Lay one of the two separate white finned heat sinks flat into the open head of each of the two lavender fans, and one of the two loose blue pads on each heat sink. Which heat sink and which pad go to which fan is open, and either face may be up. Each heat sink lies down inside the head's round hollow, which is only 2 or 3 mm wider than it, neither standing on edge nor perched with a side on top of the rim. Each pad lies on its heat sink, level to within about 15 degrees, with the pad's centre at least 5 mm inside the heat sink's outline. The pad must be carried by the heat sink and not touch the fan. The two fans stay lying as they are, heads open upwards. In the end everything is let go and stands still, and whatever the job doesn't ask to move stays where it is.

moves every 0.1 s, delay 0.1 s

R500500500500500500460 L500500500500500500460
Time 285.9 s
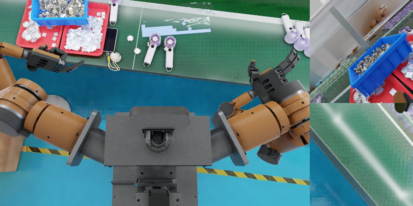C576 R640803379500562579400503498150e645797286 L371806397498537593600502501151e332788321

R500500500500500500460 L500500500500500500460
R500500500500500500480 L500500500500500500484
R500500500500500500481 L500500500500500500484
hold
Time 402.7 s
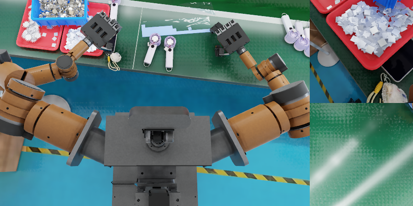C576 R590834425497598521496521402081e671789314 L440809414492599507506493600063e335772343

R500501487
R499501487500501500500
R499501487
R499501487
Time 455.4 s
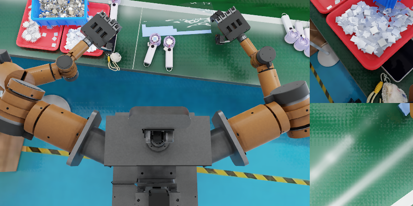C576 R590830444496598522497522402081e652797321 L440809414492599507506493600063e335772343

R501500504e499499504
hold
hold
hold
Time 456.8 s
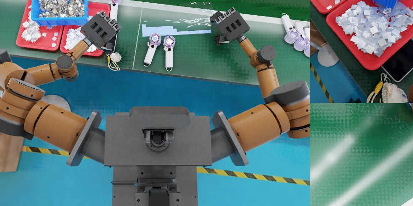C576 R590834443496598521497521402081e650797320 L440809414492599507506493600063e335772343

R499501487
R499501492
R500501491
R500500487500501500500
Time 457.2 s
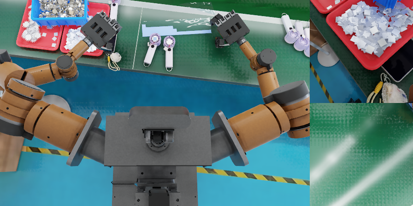C576 R590834438496598521497521402081e651798316 L440809414492599507506493600063e335772343

R500501489
R499501489
R499501487
R499501489
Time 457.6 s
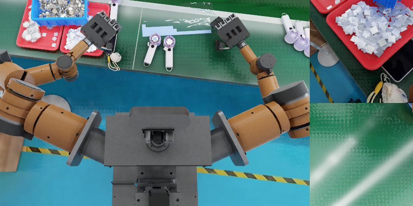C576 R590834433497598521496521402081e652798311 L440809414492599507506493600063e335772343

R500501489500501500500
R500501486
R499501488
R499501489
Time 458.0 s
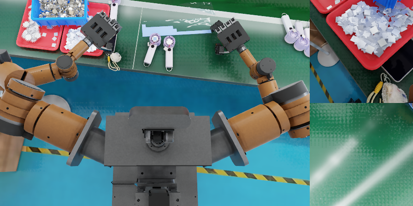C576 R590834428497598521495521402081e653798306 L440809414492599507506493600063e335772343

R499500487500501500500
R500500489
R499501488
R499501487
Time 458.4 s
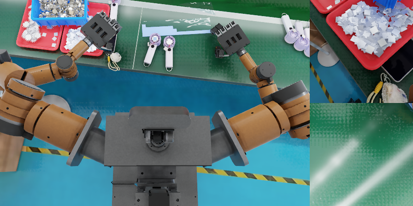C576 R590834423497598521495521402081e654798301 L440809414492599507506493600063e335772343

R500501489
R500501489500501500500
R499501487
R499501488
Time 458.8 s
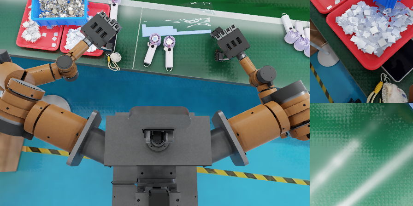C576 R590834418497598522494521403080e654797296 L440809414492599507506493600063e335772343

R499500489499501500500
R499500487
R499501488
R499501489
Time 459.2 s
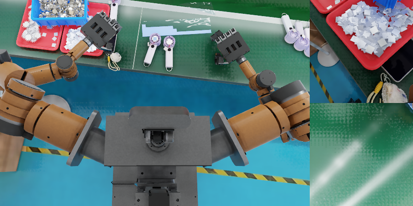C576 R589834413498598521493521402081e654796291 L440809414492599507506493600063e335772343

R499500487500501501500
R499500489e493499486
R499501489
R499501487
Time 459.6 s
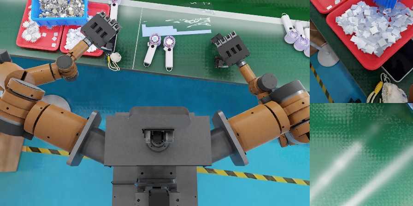C576 R589834408497598521492521403081e652796285 L440809414492599507506493600063e335772343

R499501489
R499501488500501500500
R499500487
R499500489
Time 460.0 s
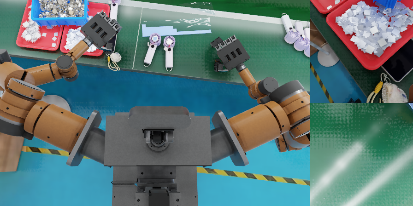C576 R589834403498598522491521403080e650795280 L440809414492599507506493600063e335772343

R499501490499501500500
R499501490
R499500490
R500500492
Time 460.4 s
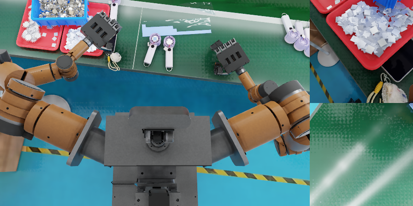C576 R588834399498598521491521403081e648794275 L440809414492599507506493600063e335772343

R500501493
R499501493
R499500493500501500500
R500500494
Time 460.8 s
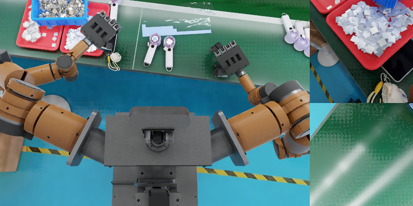C576 R588834396498598521490521403080e647793272 L440809414492599507506493600063e335772343

R500500494
R499500495
R499501496
R500500496
